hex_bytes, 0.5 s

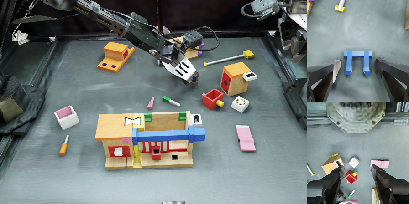R 324 378 556, 0 100 0, -2 0 -100, 49. L 101 576 707, 51 79 33, 54 0 -84, 55. Camera 586, -2 70 72, 100 3 0

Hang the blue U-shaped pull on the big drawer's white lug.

8008008008008008002F88077EC7E580E7F880D17F
